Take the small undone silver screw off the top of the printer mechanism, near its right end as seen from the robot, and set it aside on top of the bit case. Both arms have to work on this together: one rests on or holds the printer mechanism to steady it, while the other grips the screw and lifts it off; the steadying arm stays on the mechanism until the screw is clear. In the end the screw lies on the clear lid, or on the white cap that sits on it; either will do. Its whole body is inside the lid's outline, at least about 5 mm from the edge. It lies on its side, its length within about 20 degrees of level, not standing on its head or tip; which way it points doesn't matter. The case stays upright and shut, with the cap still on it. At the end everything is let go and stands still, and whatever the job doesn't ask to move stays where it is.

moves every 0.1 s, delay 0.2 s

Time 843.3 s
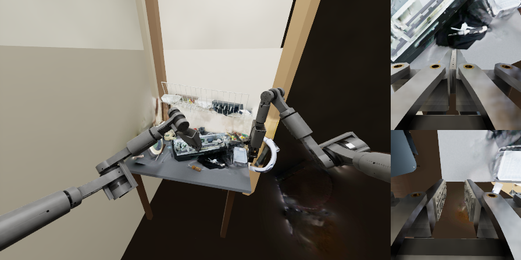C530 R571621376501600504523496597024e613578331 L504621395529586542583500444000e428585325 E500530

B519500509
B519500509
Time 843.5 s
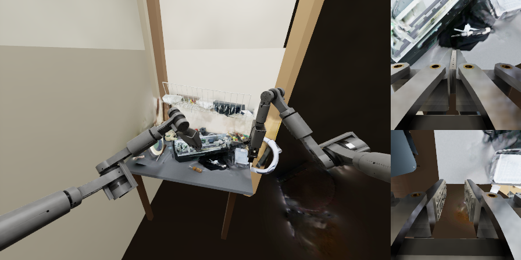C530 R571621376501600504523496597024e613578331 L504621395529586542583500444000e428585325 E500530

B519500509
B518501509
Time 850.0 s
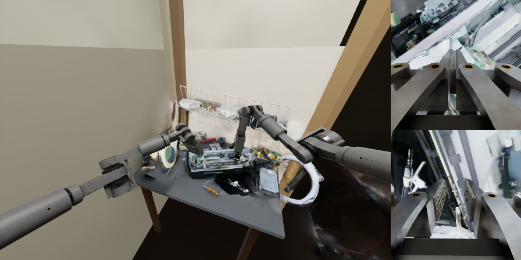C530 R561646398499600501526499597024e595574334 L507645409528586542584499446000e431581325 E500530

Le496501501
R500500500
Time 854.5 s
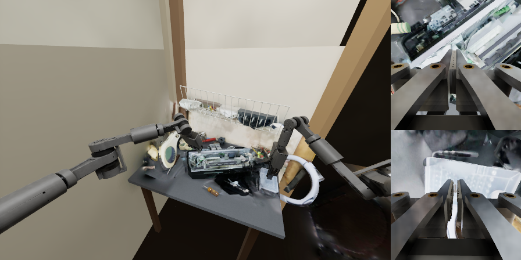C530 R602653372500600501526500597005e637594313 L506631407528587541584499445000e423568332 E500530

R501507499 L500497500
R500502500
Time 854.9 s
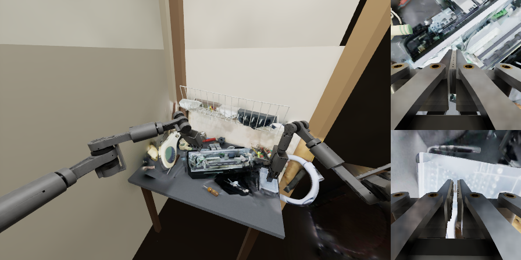C530 R603656372499600501526500596005e638596312 L506630407528587541584499445000e422567332 E500530

hold
R500502500
R500504500
R500505499
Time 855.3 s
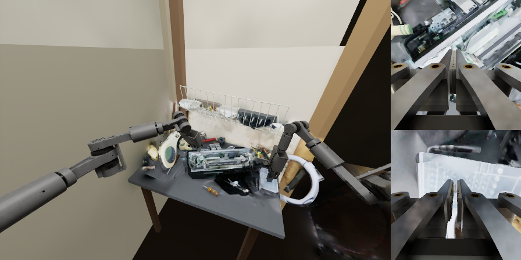C530 R602656372499600501526499596005e638596312 L506629407528587541584499445000e422567332 E500530

R500503499
R500503500
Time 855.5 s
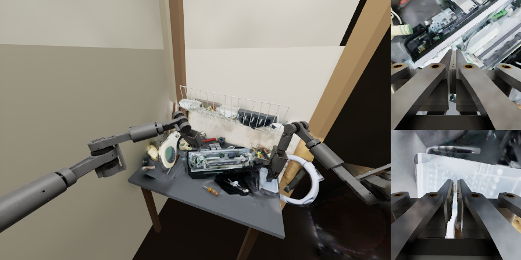C530 R602657372499600501526499596005e638596312 L506629407528587541584499445000e422567332 E500530

R500504500
R500505500
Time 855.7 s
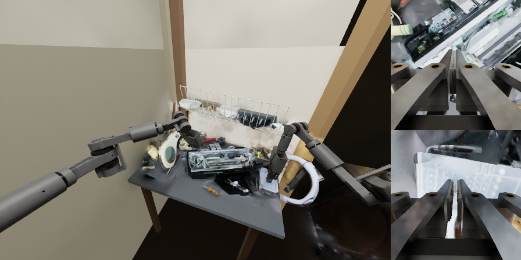C530 R602657372499600501526499596005e638596311 L506629407528587541584499445000e422567332 E500530

R500504500
R500503500
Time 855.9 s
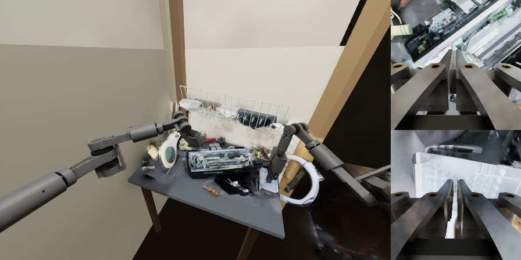C530 R602658372499600501526499596005e638597311 L506629407528587541584499445000e422567332 E500530

R500503500
R500504500
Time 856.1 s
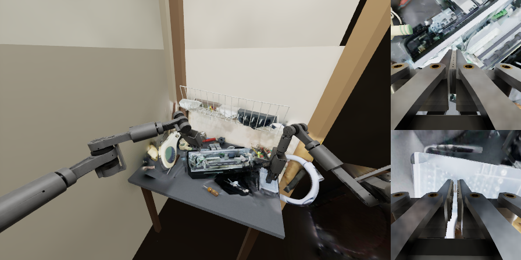C530 R602659372499600501526499596005e638597311 L506629407528587541584499445000e422567332 E500530

R500500500
R500500500
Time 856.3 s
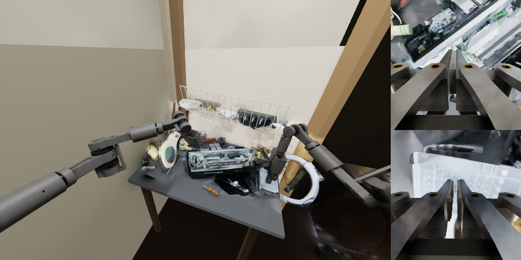C530 R602659372499600501526499596006e638597311 L506629407528587541584499445000e422567332 E500530

R500500500
R500499500
R500499499
hold
R500499500500500500515
R500500500500500500515
R500500500500500500513
R500500500500500500505
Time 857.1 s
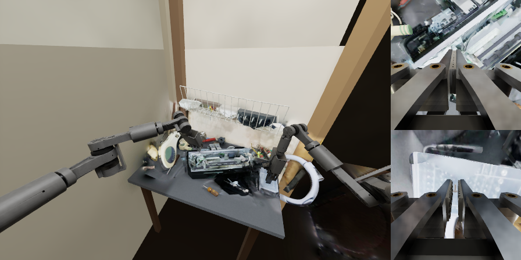C530 R602659372499600501526499596015e638597311 L506629407528587541584499445000e422567332 E500530

hold
hold
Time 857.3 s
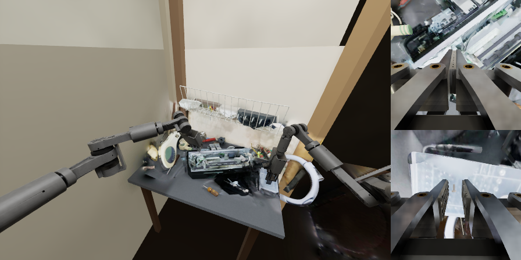C530 R602659372500600501526499597018e638597311 L506629407528587541584499445000e422567332 E500530

hold
R500494500
R500488500
R500476501
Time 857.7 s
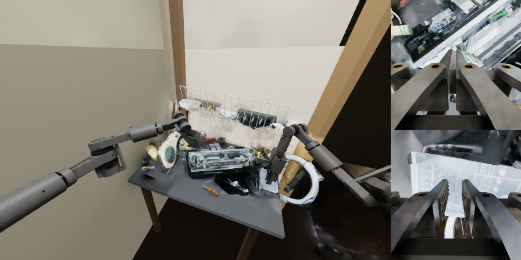C530 R602659371500600500526500597018e638597311 L506629407528587541584499445000e422567332 E500530

R500467501
R501467502
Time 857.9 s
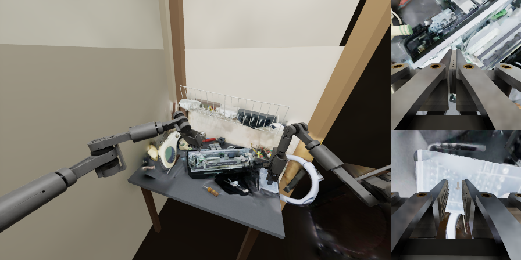C530 R603653371500600500525500597018e638595313 L506629407528587541584499445000e422567332 E500530

R501471502
R500484501
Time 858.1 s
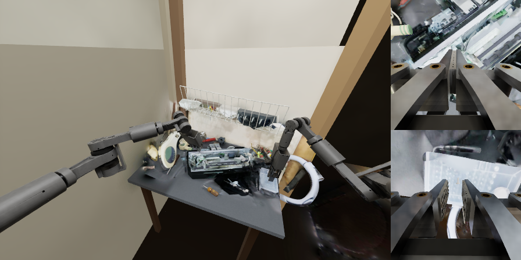C530 R603648371500600500525500597018e638592314 L506629407528587541584499445000e422567332 E500530

R500495501
hold
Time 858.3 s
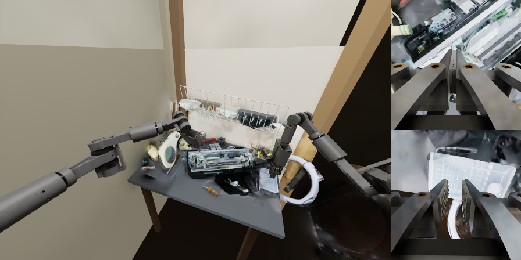C530 R602643372499600501525499597018e638591315 L506629407528587541584499445000e422567332 E500530

hold
hold
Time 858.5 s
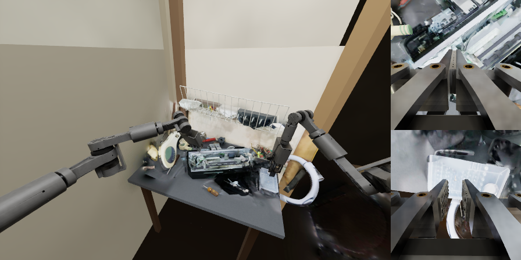C530 R602643372499600501525499597018e638590316 L506629407528587541584499445000e422567332 E500530

hold
hold
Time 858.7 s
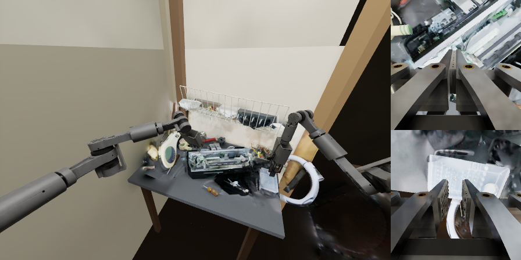C530 R602643372499600501525499597018e638590316 L506629407528587541584499445000e422567332 E500530

hold
hold
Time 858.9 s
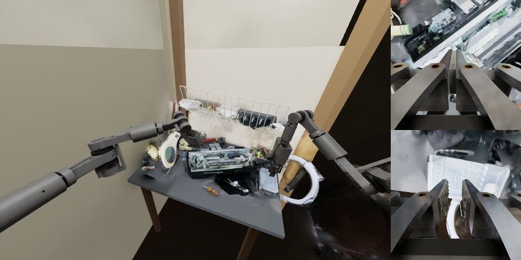C530 R602643372499600501525499597018e638590316 L506629407528587541584499445000e422567332 E500530

hold
hold
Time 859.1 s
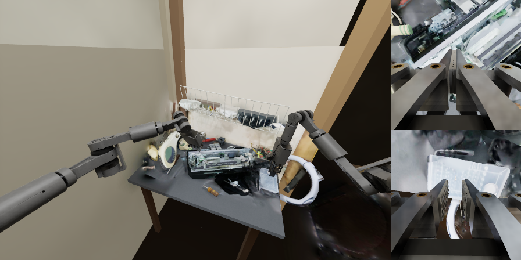C530 R602643372499600501525499597018e638590316 L506629407528587541584499445000e422567332 E500530

hold
hold
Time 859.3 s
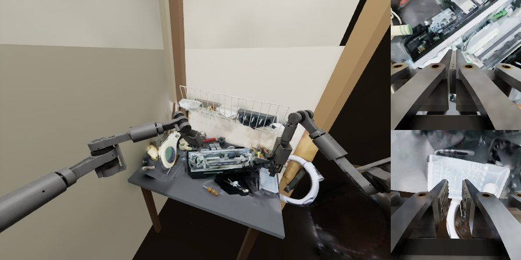C530 R602643372499600501525499597018e638590316 L506629407528587541584499445000e422567332 E500530

hold
hold
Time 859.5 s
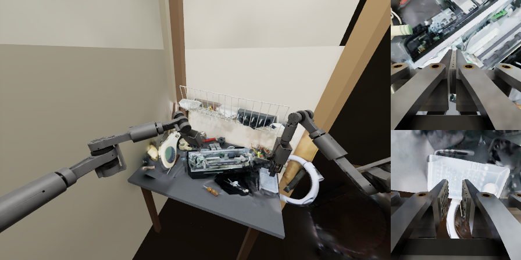C530 R602643372499600501525499597018e638590316 L506629407528587541584499445000e422567332 E500530

done
